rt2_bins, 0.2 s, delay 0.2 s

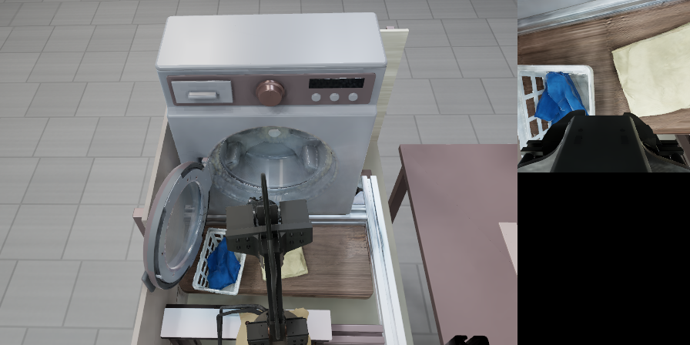R 214 55 91, 7 19 -98, -15 -97 -20, 30. Camera -201 -3 927, 59 5 -80, 3 -100 -4

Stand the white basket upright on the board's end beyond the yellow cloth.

0 127 132 127 129 131 130 107
